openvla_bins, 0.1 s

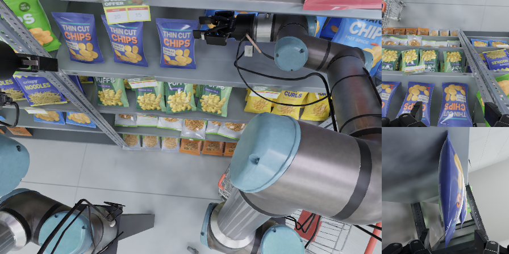R 22 -301 800, -95 -12 29, -27 78 -57, 68. L -350 -141 606, 4 -15 99, -100 -6 3, 87. Camera 840, 0 -31 -95

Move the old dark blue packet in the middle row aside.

126 128 130 127 128 127 170 128 128 128 128 128 128 254
